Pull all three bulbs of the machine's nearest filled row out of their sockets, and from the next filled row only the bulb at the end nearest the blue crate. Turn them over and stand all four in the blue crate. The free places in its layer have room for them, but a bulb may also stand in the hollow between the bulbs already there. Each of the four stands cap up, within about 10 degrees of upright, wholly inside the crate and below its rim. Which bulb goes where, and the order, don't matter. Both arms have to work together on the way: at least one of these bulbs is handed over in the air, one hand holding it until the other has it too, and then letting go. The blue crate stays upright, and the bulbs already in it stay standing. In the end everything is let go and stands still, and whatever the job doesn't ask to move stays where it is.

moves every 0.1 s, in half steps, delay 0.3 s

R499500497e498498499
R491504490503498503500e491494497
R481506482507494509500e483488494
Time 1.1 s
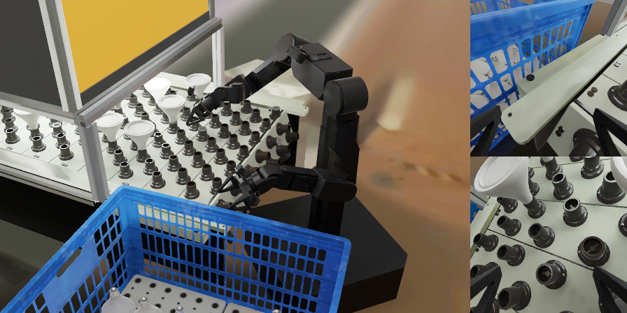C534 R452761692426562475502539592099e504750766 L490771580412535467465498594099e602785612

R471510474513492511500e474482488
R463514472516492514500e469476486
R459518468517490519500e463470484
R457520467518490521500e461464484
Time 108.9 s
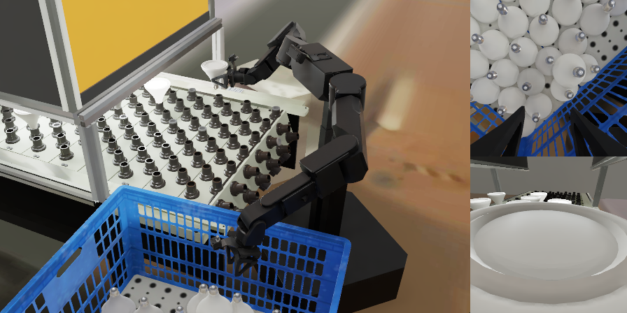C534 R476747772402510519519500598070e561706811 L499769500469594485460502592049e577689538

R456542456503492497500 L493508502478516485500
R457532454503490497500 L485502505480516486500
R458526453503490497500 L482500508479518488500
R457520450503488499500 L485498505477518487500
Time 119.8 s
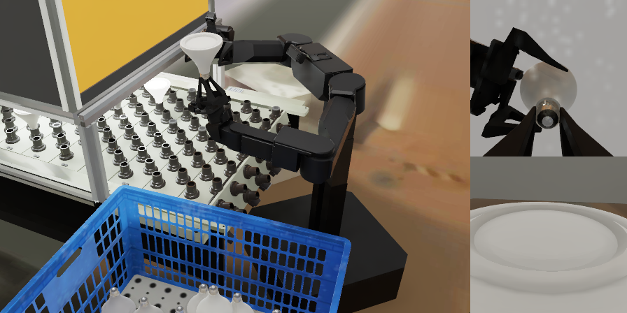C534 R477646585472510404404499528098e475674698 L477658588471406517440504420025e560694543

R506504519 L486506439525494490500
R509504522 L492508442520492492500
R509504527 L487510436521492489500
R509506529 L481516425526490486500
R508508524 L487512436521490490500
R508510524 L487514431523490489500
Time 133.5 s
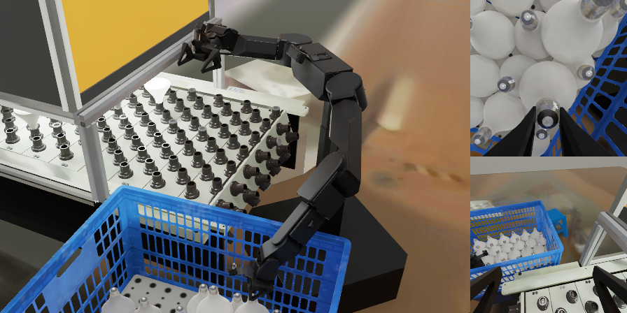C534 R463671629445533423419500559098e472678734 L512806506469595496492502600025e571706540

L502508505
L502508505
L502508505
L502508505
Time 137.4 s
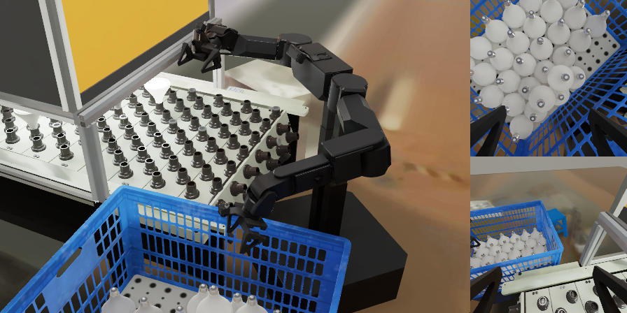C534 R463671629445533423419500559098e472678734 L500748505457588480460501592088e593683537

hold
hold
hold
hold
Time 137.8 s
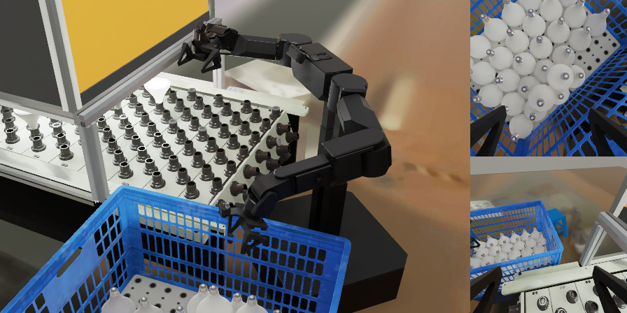C534 R463671629445533423419500559098e472678734 L501748506457588481460500592088e593683537

hold
hold
hold
hold
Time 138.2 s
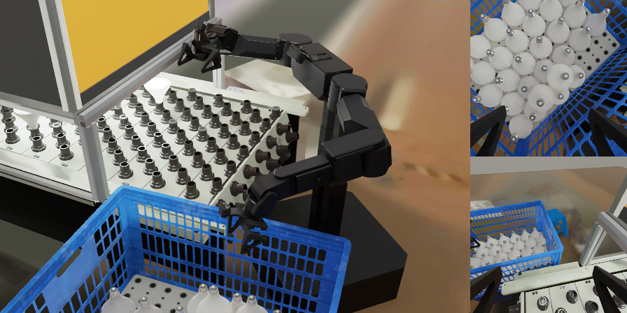C534 R463671629445533423419500559098e472678734 L501748506457588481460500592088e593683537

hold
hold
hold
hold
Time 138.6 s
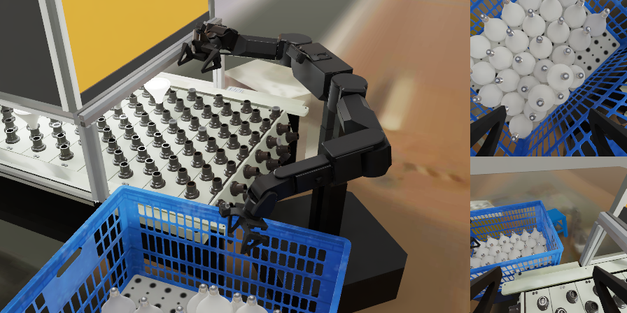C534 R463671629445533423419500559098e472678734 L501748506457588481460500592088e593683537

done
